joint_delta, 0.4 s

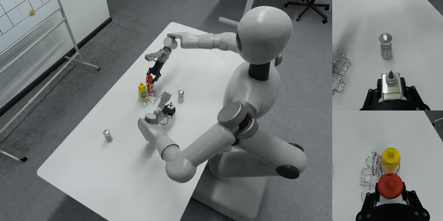R joints 65 26 -72 -46 32 15 57, 593 -71 132, 19 68 -71, 97 -26 1, 40. L joints -42 41 69 -78 -34 -3 -53, 389 37 87, -3 -87 -49, -100 3 0, 37. Camera 3 788 1232, 28 -51 -81, -87 -49 0

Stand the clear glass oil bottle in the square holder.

R484472494553496465498489 L501499501503501496500485
